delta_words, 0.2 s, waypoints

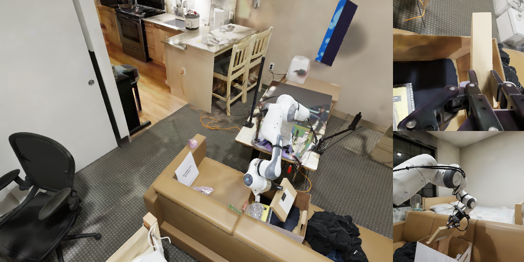R 541 1269 865, 74 62 25, 64 -53 -56, 22. Camera 1680, 0 66 75, 100 0 0

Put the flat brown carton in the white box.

R right 20 down 59 near 10 tipnear 2 cw 4 close 22
